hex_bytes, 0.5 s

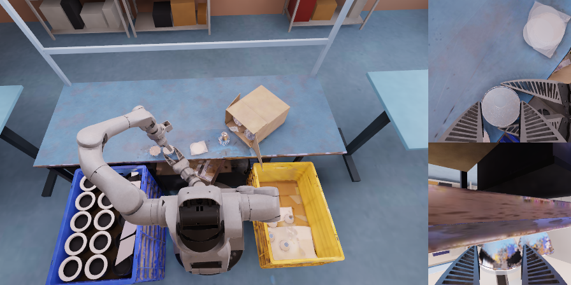R -291 1285 664, -62 8 78, -78 0 -62, 68. L -298 1237 676, 13 99 10, 68 -2 -74, 57. Camera 1318, 0 87 50, 100 0 0

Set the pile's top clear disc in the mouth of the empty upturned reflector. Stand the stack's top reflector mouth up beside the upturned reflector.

8008008008008008007847FA80880B835659739A3C
